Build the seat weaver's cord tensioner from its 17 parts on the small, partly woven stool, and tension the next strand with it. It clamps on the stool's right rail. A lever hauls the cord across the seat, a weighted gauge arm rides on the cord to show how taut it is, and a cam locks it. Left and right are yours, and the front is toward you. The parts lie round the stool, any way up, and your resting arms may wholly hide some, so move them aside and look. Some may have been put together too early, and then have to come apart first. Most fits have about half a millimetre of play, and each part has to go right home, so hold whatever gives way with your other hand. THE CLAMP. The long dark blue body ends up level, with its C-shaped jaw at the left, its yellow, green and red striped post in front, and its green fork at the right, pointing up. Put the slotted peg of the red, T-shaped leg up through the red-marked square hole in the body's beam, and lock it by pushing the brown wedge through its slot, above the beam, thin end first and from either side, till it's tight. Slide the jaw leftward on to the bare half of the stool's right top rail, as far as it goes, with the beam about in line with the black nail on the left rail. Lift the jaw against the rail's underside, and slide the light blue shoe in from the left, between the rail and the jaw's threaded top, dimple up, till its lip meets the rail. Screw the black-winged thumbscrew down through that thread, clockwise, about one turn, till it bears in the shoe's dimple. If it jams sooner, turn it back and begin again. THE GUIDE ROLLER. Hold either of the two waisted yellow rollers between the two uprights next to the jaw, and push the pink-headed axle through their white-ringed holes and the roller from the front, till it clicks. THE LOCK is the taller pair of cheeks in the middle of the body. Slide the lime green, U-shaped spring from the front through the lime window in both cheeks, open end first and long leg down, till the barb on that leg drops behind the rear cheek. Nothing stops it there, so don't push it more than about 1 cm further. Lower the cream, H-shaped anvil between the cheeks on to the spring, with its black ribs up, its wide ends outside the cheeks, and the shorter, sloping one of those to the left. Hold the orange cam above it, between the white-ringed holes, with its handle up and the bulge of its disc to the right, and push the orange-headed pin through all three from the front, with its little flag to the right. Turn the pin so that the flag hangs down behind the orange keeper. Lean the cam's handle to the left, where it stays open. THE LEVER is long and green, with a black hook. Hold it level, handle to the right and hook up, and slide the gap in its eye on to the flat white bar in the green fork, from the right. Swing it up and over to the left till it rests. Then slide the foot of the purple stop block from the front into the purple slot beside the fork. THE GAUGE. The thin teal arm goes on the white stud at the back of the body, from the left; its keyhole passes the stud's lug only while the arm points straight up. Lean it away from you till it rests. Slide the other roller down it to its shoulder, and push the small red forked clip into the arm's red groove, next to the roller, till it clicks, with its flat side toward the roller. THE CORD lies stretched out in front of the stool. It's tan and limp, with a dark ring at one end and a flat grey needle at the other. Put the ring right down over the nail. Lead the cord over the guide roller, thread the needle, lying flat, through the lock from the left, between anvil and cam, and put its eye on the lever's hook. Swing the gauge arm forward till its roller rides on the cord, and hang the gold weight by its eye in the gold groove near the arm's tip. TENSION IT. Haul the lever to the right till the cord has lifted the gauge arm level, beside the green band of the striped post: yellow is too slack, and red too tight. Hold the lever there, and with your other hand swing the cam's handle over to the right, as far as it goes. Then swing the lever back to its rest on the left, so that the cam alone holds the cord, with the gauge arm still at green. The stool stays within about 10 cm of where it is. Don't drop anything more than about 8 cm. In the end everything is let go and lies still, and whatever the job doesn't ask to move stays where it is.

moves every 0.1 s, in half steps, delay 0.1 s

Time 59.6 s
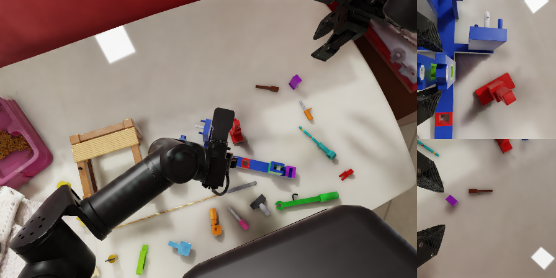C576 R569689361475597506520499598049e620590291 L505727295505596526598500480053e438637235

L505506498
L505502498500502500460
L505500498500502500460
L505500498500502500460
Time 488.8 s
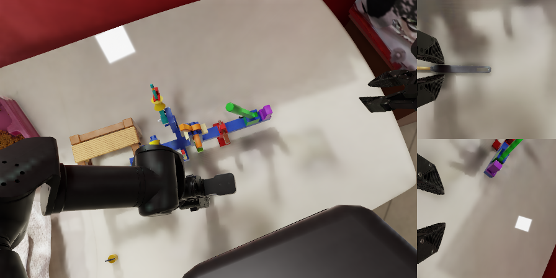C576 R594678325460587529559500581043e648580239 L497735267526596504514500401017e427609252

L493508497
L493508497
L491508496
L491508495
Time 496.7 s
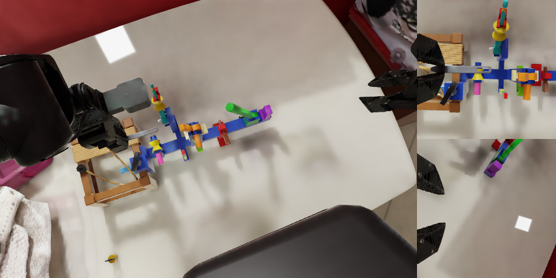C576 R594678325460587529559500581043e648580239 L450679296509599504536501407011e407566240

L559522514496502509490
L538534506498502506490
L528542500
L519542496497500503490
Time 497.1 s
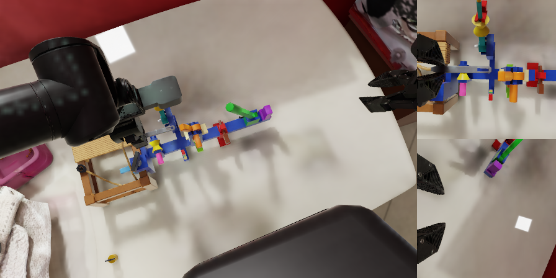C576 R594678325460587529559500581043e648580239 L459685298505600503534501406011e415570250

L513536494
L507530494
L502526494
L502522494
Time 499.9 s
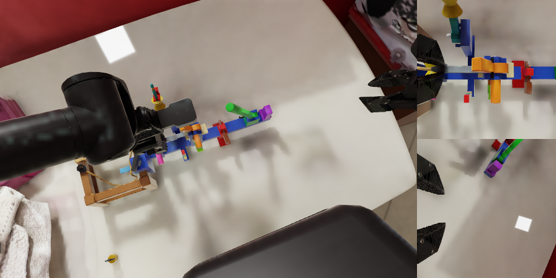C576 R594678325460587529559500581043e648580239 L470699300514598514533509406011e415582250

L535506514504500491490
L534506511503500493490
L534502511
L526500510
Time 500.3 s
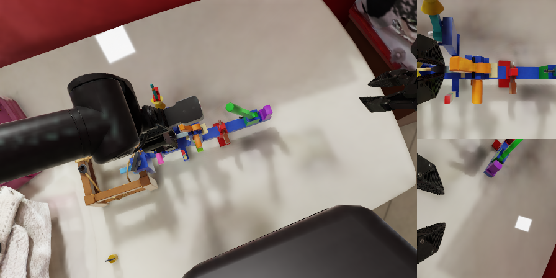C576 R594678325460587529559500581043e648580239 L476700302519597516533509406011e416585251

L514500508
L510500506501500498490
L512500507
L517500506501500496490
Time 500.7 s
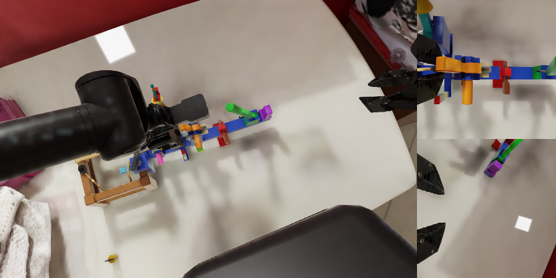C576 R594678325460587529559500581043e648580239 L479701303520597516533509406011e418586252

L518500505
L517500506501500496490
L513500505
L507500503
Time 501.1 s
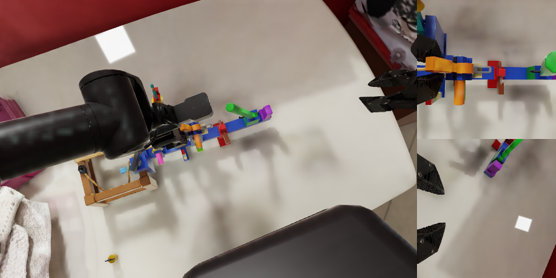C576 R594678325460587529559500581043e648580239 L481701304522596517533509406011e418586253

L506500502
L504500501
L504500501
L504500501
L504498501
L504498501
L504500501
hold
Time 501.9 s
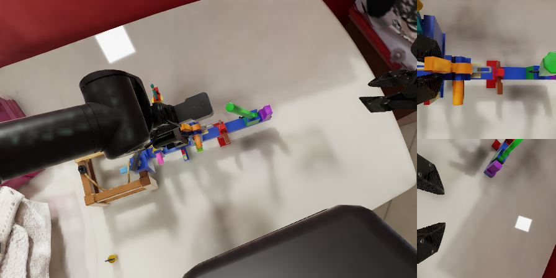C576 R594678325460587529559500581043e648580239 L482701305522596517533509406011e418587253

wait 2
L502498501500500500515
L502498501500500500515
L500500500500500500512
L498500499500500500506
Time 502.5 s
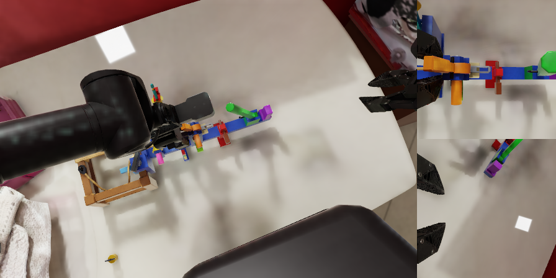C576 R594678325460587529559500581043e648580239 L482701305522596517533509406021e419587253

hold
hold
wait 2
L491478495
L484456492499498502500
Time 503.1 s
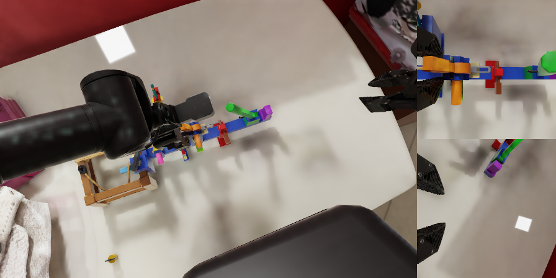C576 R594678325460587529559500581043e648580239 L482700304522596517533508406025e418586253

L481428495
L486412497
L491442501
L498476506
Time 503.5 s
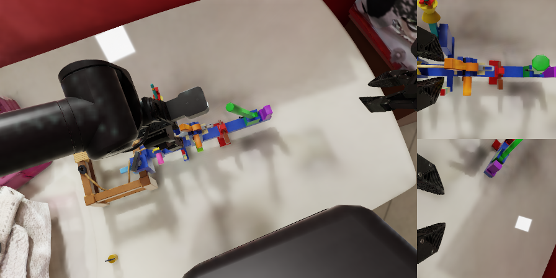C576 R594678325460587529559500581043e648580239 L479688302522596516534508406025e414579250

hold
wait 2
L513458505499500497500
L524418509498500495500
L547436529499502491500
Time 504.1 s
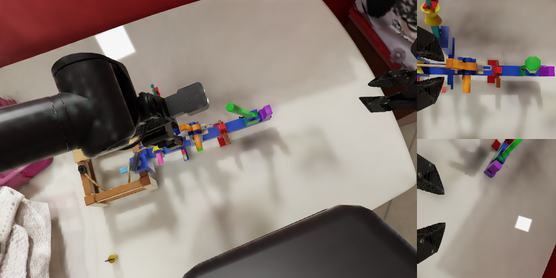C576 R594678325460587529559500581043e648580239 L480682302523596515534506406025e414576250

L561480536498502489500
L563504526495502490500
L550530519497500492500
L541552516
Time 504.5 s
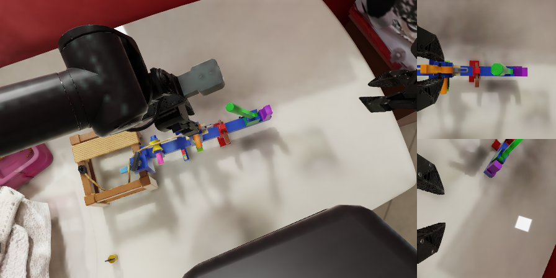C576 R594678325460587529559500581043e648580239 L492678308530594513534503406025e420576254

L533562509497500497500
L523542502
L511536500
L507536503499500497500
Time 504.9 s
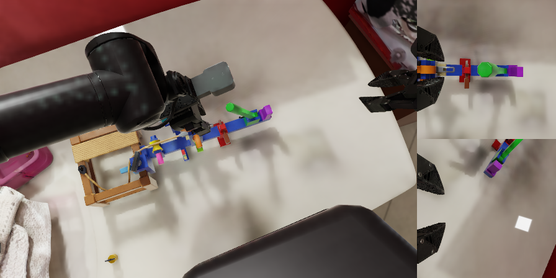C576 R594678325460587529559500581043e648580239 L497687310531594512534501406025e424581258

L505538498
L503532497
L505526498
L504522500
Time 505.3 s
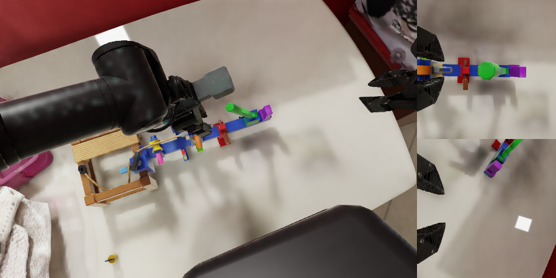C576 R594678325460587529559500581043e648580239 L497693310532594512534500406025e425585258

L504520500
L503518499
L503518499
L503518499
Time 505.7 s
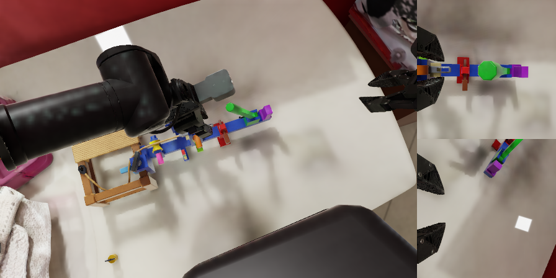C576 R594678325460587529559500581043e648580239 L498695310532594512534500406025e426587259

L503512499
L503506499
hold
L503502499
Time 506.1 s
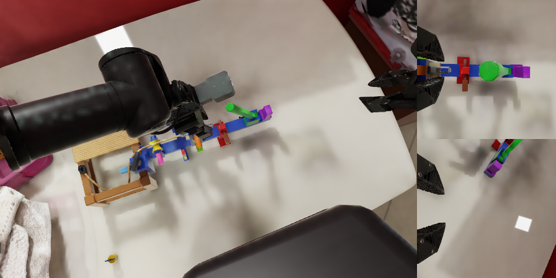C576 R594678325460587529559500581043e648580239 L498697310532594512534500406025e427588259

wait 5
L500510500
L500518500
L501520498
L501510498
L501508498498502499500
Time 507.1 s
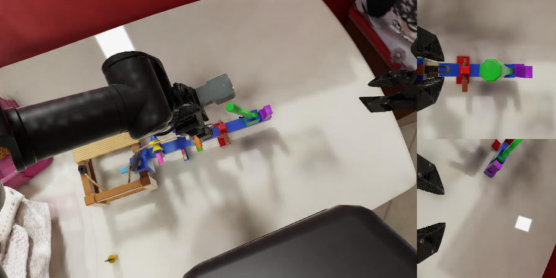C576 R594678325460587529559500581043e648580239 L498700310532594512534500406025e427589259

L500512500
L500516500
L501514498
L501508498
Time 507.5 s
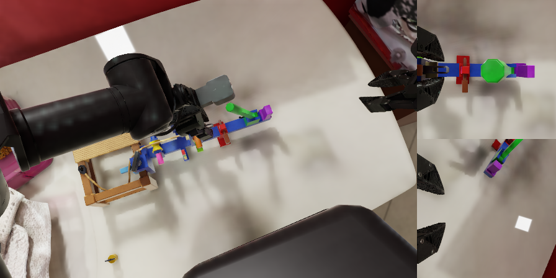C576 R594678325460587529559500581043e648580239 L498702311533594511533500406025e428591259

Le495510496
L500500500500500500475e495508496
L501500498499498497475
L498500499500500500482
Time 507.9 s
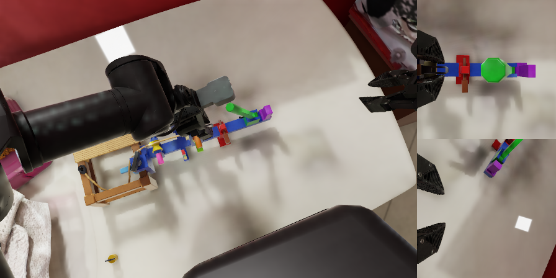C576 R594678325460587529559500581043e648580239 L499703310533594511533500406011e428592259

L498500499500500500489
L498500499500500500489
L498500499500500500489
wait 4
L515498506
L531496510501500498490
L544494515501500496490
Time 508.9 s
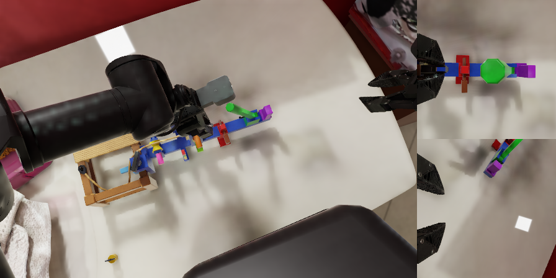C576 R594678325460587529559500581043e648580239 L500703311533594511533499406011e429593259

L544494515502500494490
L544492515504500491490
L544492513505500487490
L544492515505500487490
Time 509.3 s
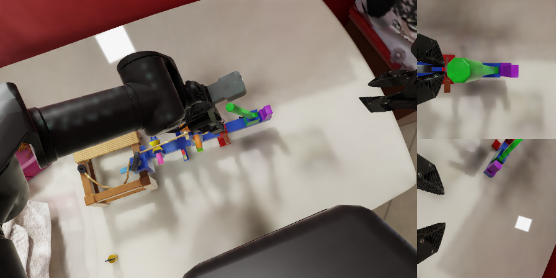C576 R594678325460587529559500581043e648580239 L507702313537592513533499406012e432594261

L540492513504500489490
L529494509504500491490
L525498507502500494490e505522498
L521502508e509522499
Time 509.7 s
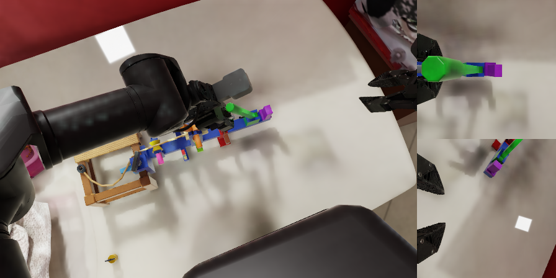C576 R594678325460587529559500581043e648580239 L513700316543589515533500406012e433596260

L524502505500500496490
L518500503
L514504503501500496490
L515508501502500494490
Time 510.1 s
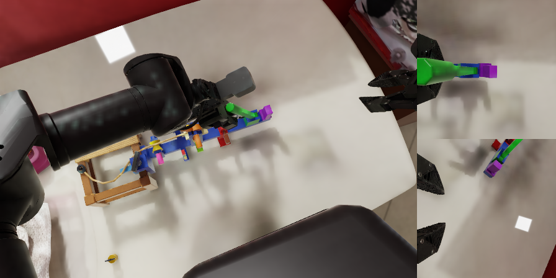C576 R594678325460587529559500581043e648580239 L516701317545588515533500406012e434599260

L516512502502500494490
L513512501500500494490
L506508500
L503504499
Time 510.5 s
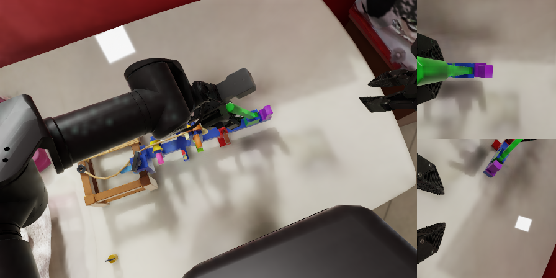C576 R594678325460587529559500581043e648580239 L518702317548586516533499406012e434601260

hold
hold
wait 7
L504500500503500499490
L506500500504502495490
